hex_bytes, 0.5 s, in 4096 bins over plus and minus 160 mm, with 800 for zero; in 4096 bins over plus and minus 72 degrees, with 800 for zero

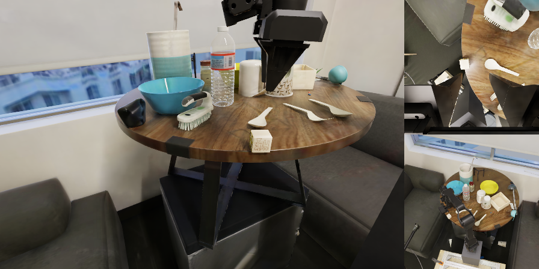R 105 73 322, -9 100 2, 16 -1 99, 52. Camera 186, -2 46 89, 100 4 0

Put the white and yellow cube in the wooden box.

83D6CF9BE81378877E63C
